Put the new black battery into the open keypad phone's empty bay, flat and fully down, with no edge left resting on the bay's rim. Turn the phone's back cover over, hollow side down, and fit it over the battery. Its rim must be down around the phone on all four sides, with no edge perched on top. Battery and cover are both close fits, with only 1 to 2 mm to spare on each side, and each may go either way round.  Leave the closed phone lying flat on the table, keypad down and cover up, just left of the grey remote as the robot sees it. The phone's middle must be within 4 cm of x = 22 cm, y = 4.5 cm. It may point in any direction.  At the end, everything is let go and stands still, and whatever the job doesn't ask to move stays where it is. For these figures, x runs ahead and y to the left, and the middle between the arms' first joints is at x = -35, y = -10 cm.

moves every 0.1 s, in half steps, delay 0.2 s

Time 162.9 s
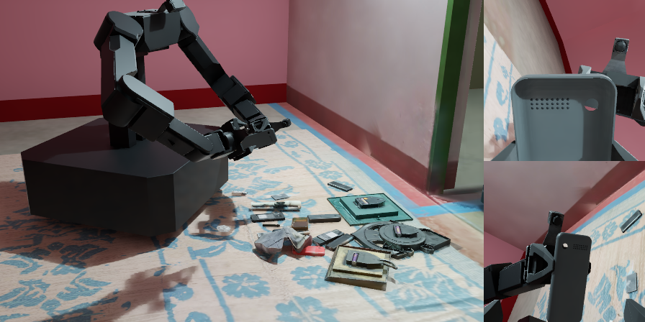C520 R507626659561508579540583461073e428574592 L518637687496493400464407508051e493617802

L516446422466506494490
L517444424465508492490
L523466449480502494490
L527488477
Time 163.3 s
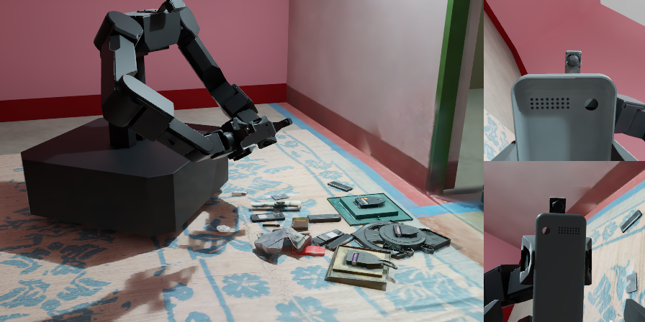C520 R507626659561508579540583461073e428574592 L516627673488468406461414534051e494622785

L524496505
L525496509
L522494507
L520492506
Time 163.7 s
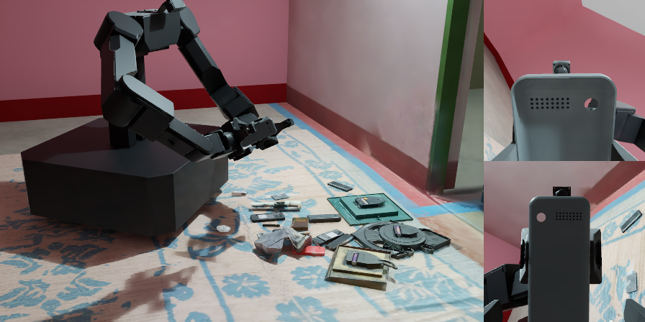C520 R507626659561508579540583461073e428574592 L516625667486463408461417539051e495622776

L517492504
L513492501
L506496501
hold
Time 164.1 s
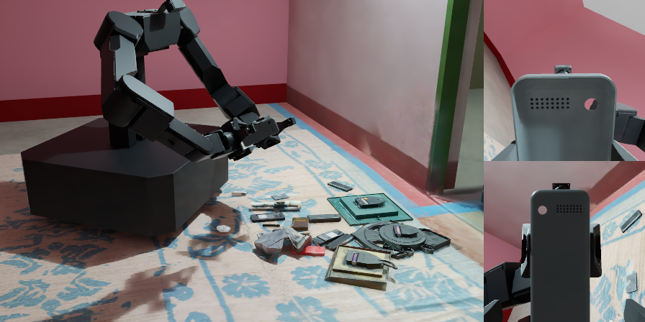C520 R507626659561508579540583461073e428574592 L518624668487463408460417539051e495622777

hold
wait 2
R505504521
R509506537
R506504544500498502500
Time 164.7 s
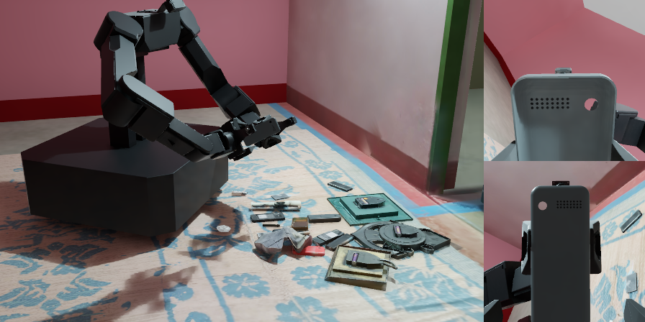C520 R507626659561508579540583461073e428574592 L519624668487463408460417538051e496621777

R505504548
R503504540
R502508534
R501508529
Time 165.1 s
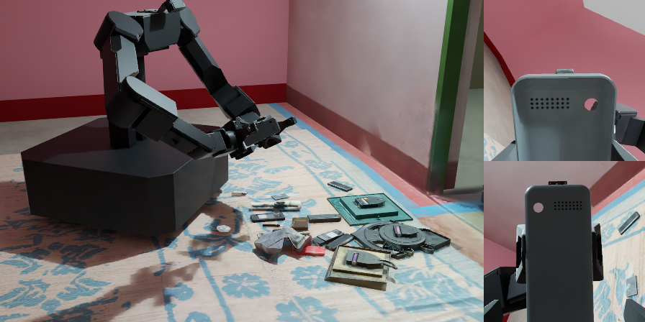C520 R509626663563509577538583459073e431575593 L519624668487463408460417538051e496621777

R502506524
R502508524
R500508525
R498508525
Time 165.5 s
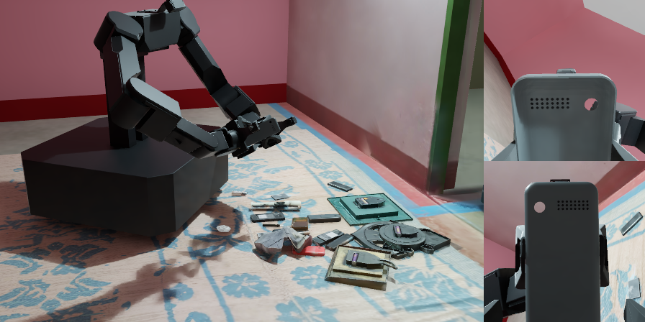C520 R510627666563509577538583459073e433576594 L519624668487463408460417538051e496621777

R497508523
R496508517
R495508514
R495508512
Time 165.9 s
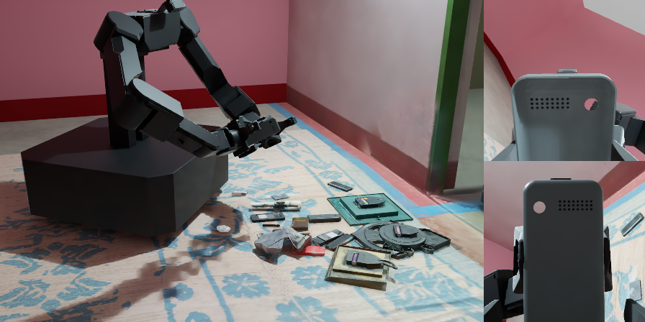C520 R511627669563509577539583459073e434577595 L519624668487463408460417538051e496621777

R495508512
R495508512
R493508512
R496506509
R499502504
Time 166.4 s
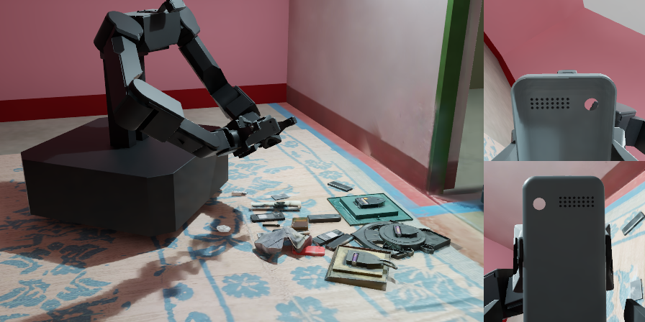C520 R511628669562509578539583460073e434577595 L519624668487463408460417538051e496621777

hold
hold
hold
hold
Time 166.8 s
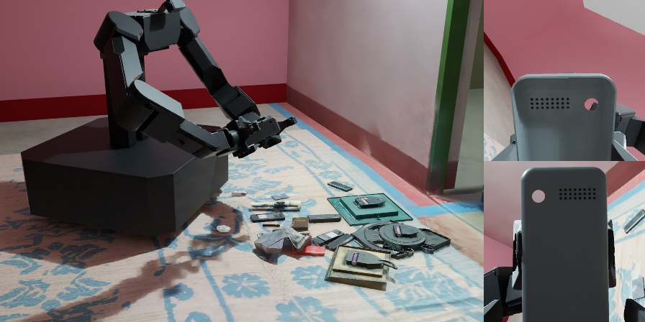C520 R510628670562509578539583460073e435578595 L519624668487463408460417538051e496621777

R499506502
R497510505
R497510503
R500506498
R503502495
R503502495
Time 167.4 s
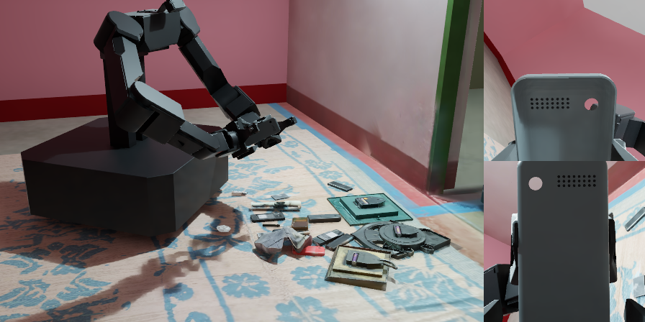C520 R510629672562508578539583461073e435579595 L519624668487463408460417538051e496621777

R503500495
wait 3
R501500498498500500469
R501500498498500500469
R501498498500500500480
R500500498500500500492
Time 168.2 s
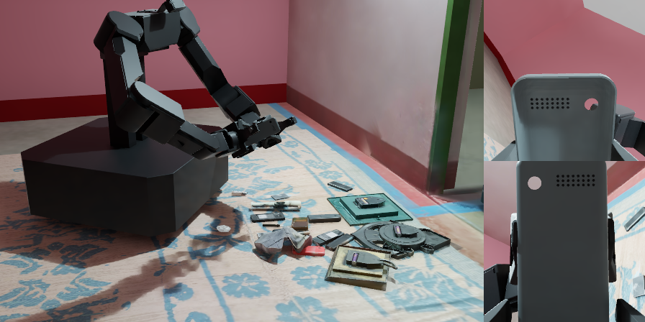C520 R510629671562508578539583460063e435579595 L519624668487463408460417538051e496621777

R500500498498500500492
R501500498500500500492
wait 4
L500500500500500500518
L500500500500500500518
L500500500500500500515
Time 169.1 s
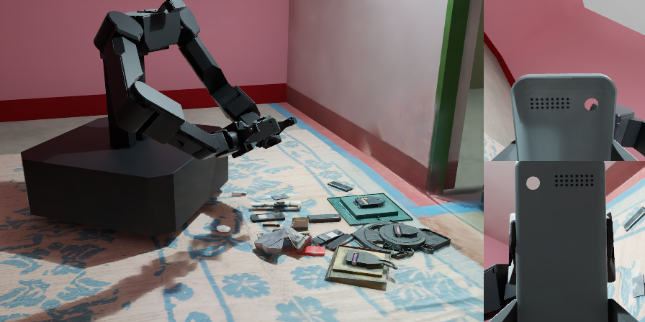C520 R510629671562509578539583460051e435579595 L519624668487463408460417538051e496621777

hold
hold
hold
hold
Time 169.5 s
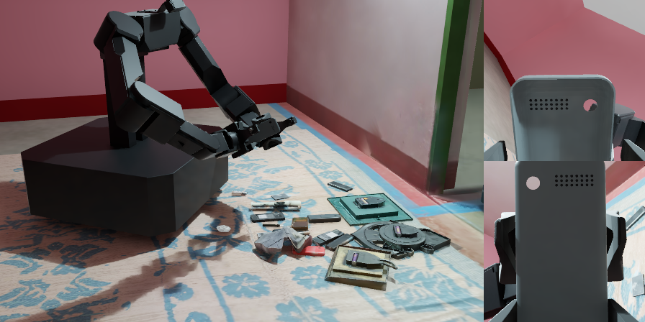C520 R510630671562509578539583460051e435579595 L519624668487463408460417538068e496621777

R497496488 L503504512
R492490475 L505508521
R494510473488502503490 L512516540
R498530467479504505490 L518526559
R497540488477500506490 L518534559520492499500
R500546502477500506490 L514536550535486500500
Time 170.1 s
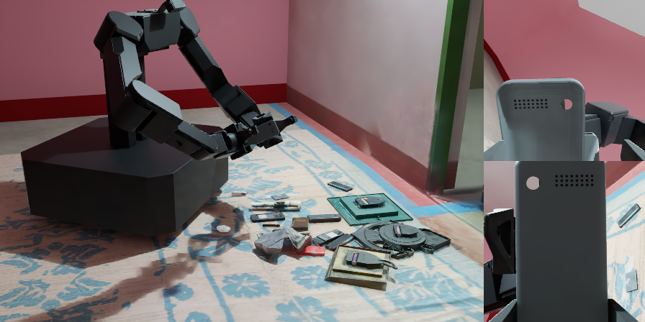C520 R509632668562514577537582456051e433578595 L520623672486462409459418541068e496621780

R500552510477500506490 L492518551534490496460
R502550516479498505490 L481508542534492494460
R505550528481496505490 L478508538532492495468
R506556525479498505490 L477512540532494495488
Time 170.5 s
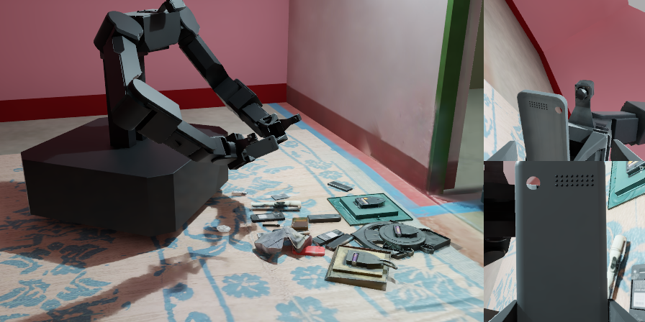C520 R508643665562531572531575441051e434578595 L527631682497486401456411514045e497617794

R507562521477500508490 L475524543534494496500
R503566522477500508490 L475528543534492496500
R504568526479498507490 L475528543534492496500
R505568528479498507490 L473530543536492498500
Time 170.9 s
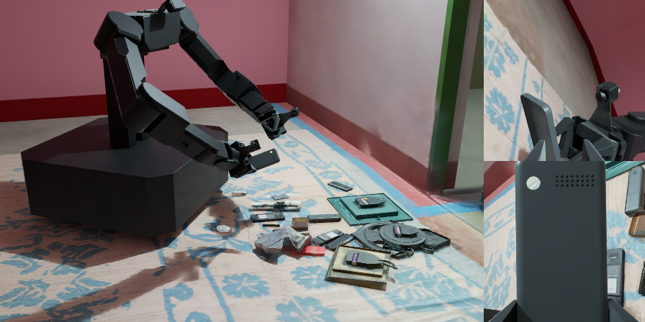C520 R510655668561545565527565429051e440581598 L529635690507511401453413487022e497611806

R500574527477500508490 L473532541536494498500
R496576528477500508490 L477528540534494496500
R495574530477498508490 L481528540534492496500
R499572529480498509490 L483528539534492494500
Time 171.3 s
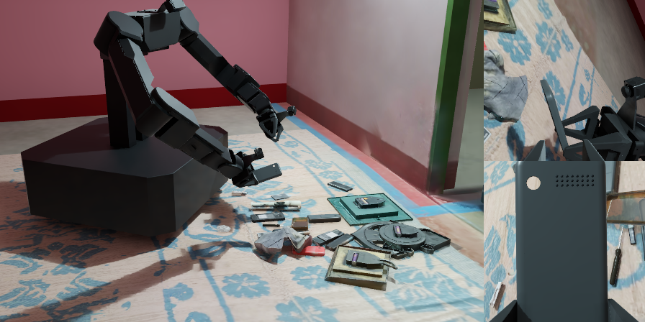C520 R511668671559558556524554419051e447585604 L529643699516538409454421459022e497605814

R499570529480498509490 L485524539534492494500
R500570525477500508490 L488522538534492494500
R496568526477500508490 L490522535534494494500
R496566528477498508490 L489524533534492496500
